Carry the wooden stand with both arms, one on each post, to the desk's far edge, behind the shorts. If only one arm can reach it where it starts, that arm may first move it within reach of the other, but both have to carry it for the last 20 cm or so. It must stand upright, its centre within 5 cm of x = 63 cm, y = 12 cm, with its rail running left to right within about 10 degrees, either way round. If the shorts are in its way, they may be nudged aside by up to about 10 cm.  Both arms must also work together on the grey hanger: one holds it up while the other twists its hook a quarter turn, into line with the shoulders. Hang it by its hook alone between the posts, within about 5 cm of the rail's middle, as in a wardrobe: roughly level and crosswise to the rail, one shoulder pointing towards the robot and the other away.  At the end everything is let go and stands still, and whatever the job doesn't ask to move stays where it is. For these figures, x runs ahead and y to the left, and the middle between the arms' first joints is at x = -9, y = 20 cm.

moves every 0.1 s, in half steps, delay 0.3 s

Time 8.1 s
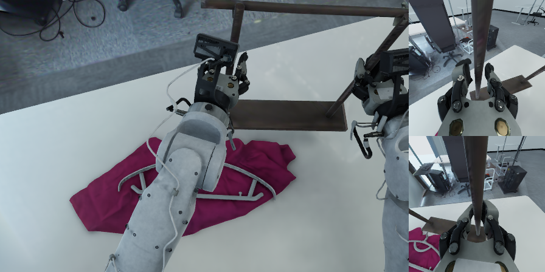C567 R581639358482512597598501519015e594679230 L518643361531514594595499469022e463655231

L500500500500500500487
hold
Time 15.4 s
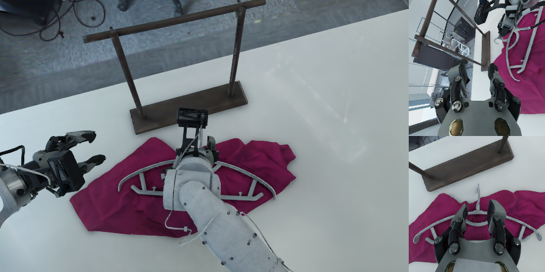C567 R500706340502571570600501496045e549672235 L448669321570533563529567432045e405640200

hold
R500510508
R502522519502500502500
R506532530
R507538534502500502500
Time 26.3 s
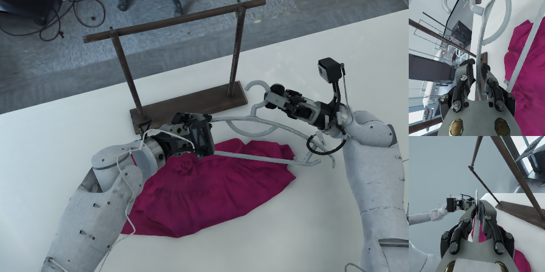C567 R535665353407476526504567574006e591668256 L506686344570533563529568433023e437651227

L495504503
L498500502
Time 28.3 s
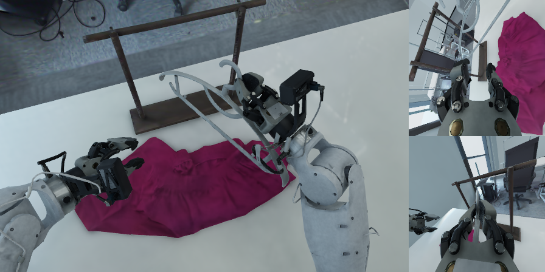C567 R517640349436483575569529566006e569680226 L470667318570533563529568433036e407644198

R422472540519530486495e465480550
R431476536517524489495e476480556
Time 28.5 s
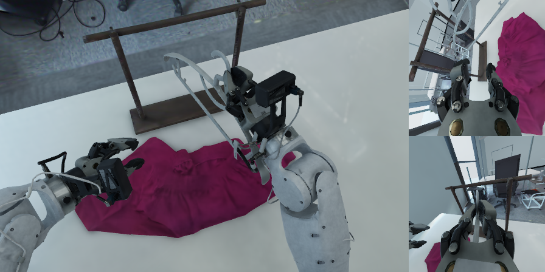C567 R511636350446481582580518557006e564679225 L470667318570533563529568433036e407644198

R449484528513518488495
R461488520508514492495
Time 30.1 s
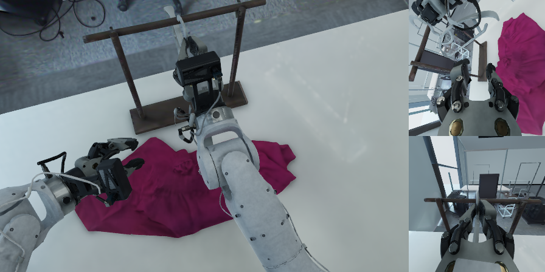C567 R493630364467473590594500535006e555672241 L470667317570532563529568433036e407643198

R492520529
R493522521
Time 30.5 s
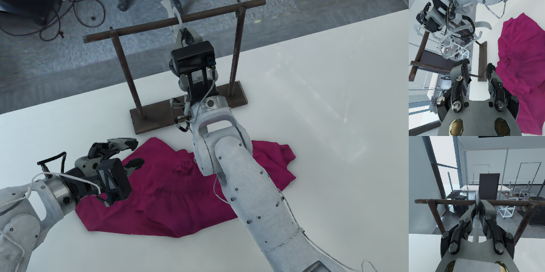C567 R491632370467472590594500535006e555669248 L470667317570532563529568433036e407643198

R497516505e512498513
R497508503
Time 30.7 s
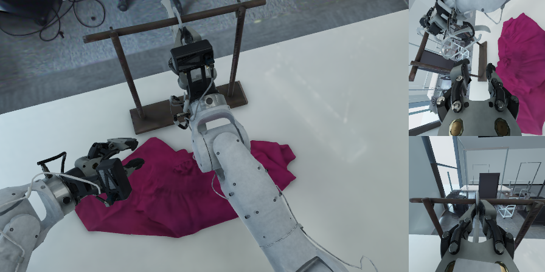C567 R490634372467472590594500534006e554668249 L470667317570532563529568433036e407643198

R498504500
hold
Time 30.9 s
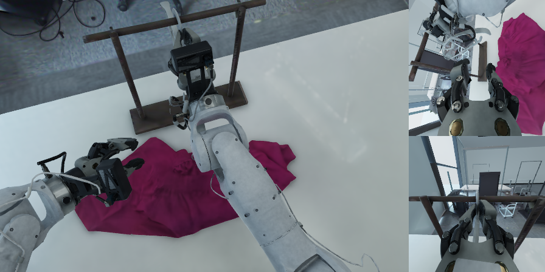C567 R490636373467472590594501535006e555668250 L470667317570532563529568433036e407643198

hold
hold
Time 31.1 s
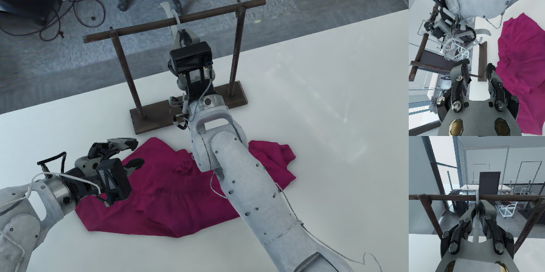C567 R490637373467472590594500535006e555668250 L470667317570532563529568433036e407643198

R502502500500502500529
R502502500500502500529
R498502500500500500522
R498502500500500500505
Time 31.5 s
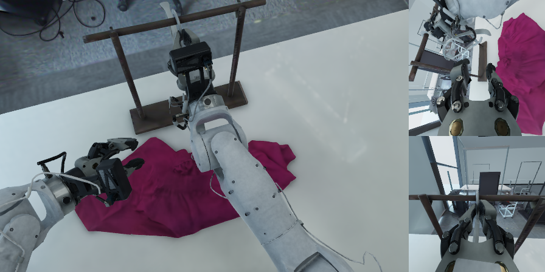C567 R490637373467472590594500534008e555668250 L470667317570532563529568433036e407643198

hold
hold
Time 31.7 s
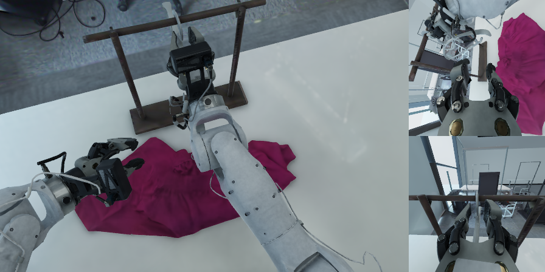C567 R490637373467472590594500534031e555668250 L470667317570532563529568433036e407643198

hold
R505498485
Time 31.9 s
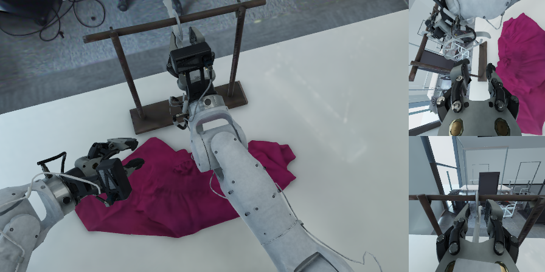C567 R490637373467472590594500534033e555668250 L470667317570532563529568433036e407643198

R513498468
R523498450
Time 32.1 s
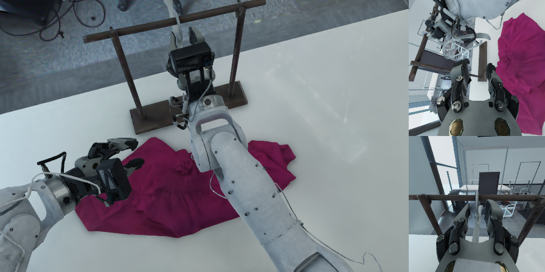C567 R490637373467472590594500534033e555668250 L470667317570532563529568433036e407643198

R530498439
R532496427
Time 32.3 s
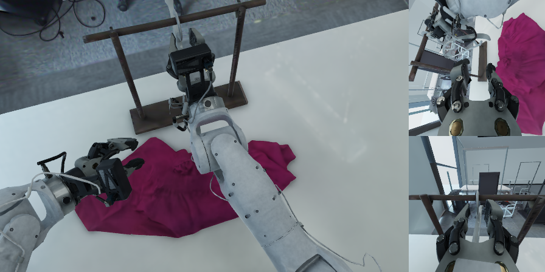C567 R490636371467472590594500534033e556669249 L470667317570532563529568433036e407643198

R534496419
R532496427
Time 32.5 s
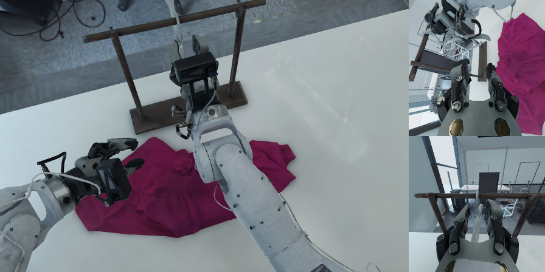C567 R493636366467472590594500534033e558672244 L470667317570532563529568433036e407643198

R528498437
R522498454
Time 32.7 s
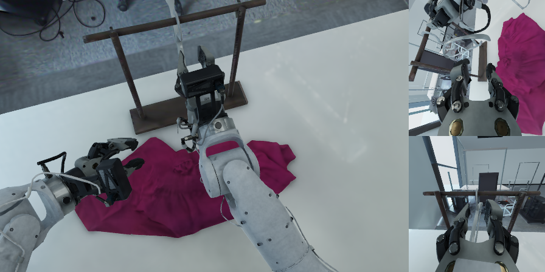C567 R496635358467472590594500534033e562675239 L470667317570532563529568433036e407643198

R516500465
R510500482
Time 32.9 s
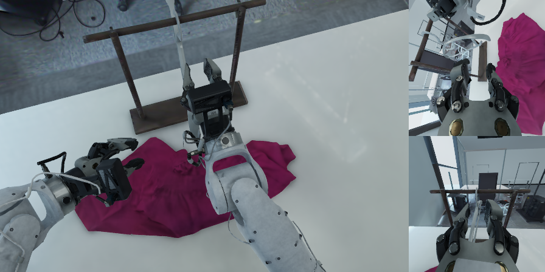C567 R499635351467472590594500534033e565678233 L470667317570532563529568433036e407643198

R506502493
hold
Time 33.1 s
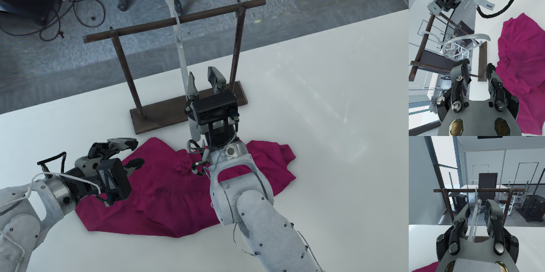C567 R500634347467472590594500534033e567679229 L470667317570532563529568433036e407643198

hold
hold
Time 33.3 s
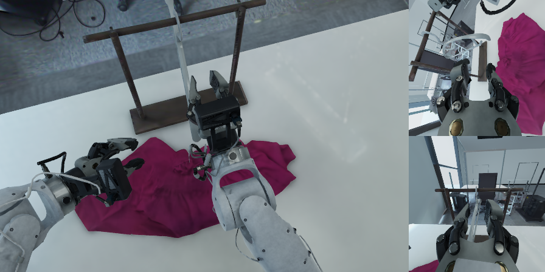C567 R501634345467472590594500534033e568680228 L470667317570532563529568433036e407643198

hold
hold
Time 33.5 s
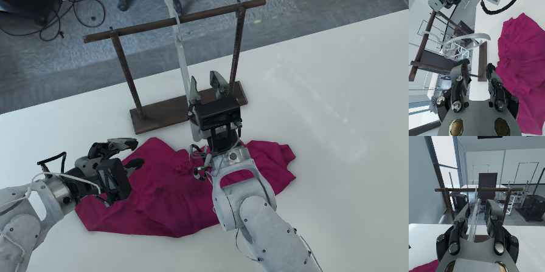C567 R501634345467472590594500534033e568680228 L470667317570532563529568433036e407643198

hold
hold
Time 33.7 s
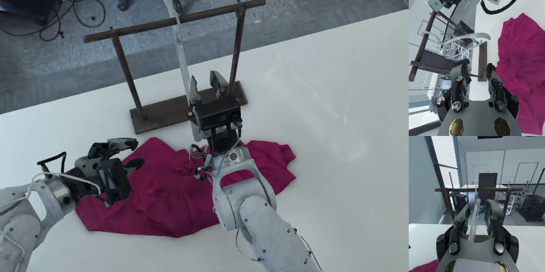C567 R501634345467472590594500534033e568680228 L470667317570532563529568433036e407643198

hold
hold
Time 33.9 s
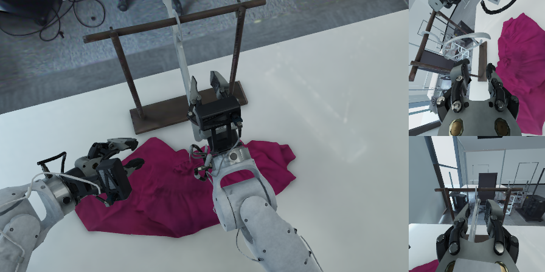C567 R501634345467472590594500534033e568680228 L470667317570532563529568433036e407643198

hold
hold
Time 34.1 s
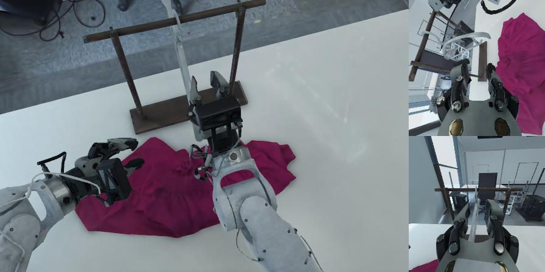C567 R501634345467472590594500534033e568680228 L470667317570532563529568433036e407643198

hold
hold
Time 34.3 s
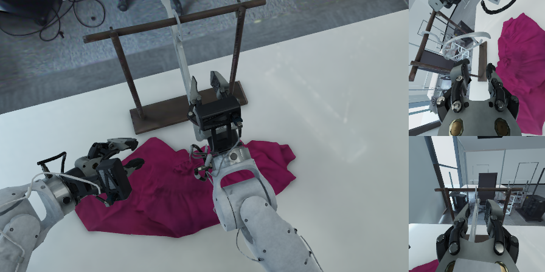C567 R501634345467472590594500534033e568680228 L470667317570532563529568433036e407643198

hold
hold
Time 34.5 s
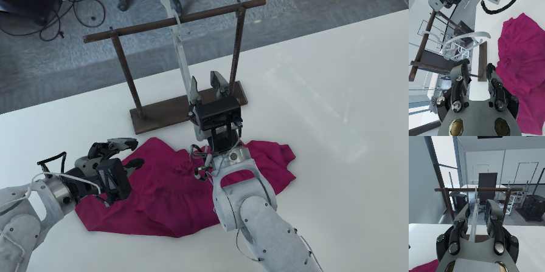C567 R501634345467472590594500534033e568680228 L470667317570532563529568433036e407643198

done
